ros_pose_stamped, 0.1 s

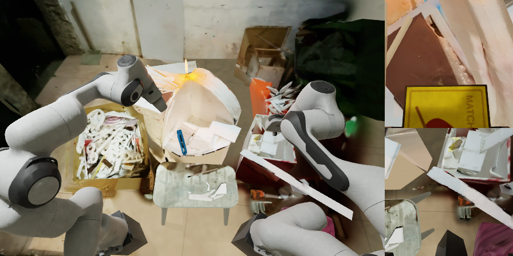R 339 -403 416, -1 0 -100, -9 -100 0, 78. L 517 165 401, 14 -20 -97, -77 -64 2, 53. Camera -103 -10 1154, 53 0 -85, 1 -100 1
right_pose: {position: {x: 0.3388, y: -0.4033, z: 0.4160}, orientation: {x: -0.999, y: 0.043, z: 0.003, w: 0.001}}
right_gripper: {position: 0.0780}
left_pose: {position: {x: 0.5174, y: 0.1654, z: 0.4009}, orientation: {x: 0.898, y: -0.422, z: 0.108, w: 0.062}}
left_gripper: {position: 0.0528}

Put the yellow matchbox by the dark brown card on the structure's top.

right_pose: {position: {x: 0.3389, y: -0.4034, z: 0.4161}, orientation: {x: -0.999, y: 0.043, z: 0.004, w: 0.000}}
left_pose: {position: {x: 0.5254, y: 0.1657, z: 0.3755}, orientation: {x: 0.899, y: -0.419, z: 0.119, w: 0.054}}
left_gripper: {position: 0.0531}
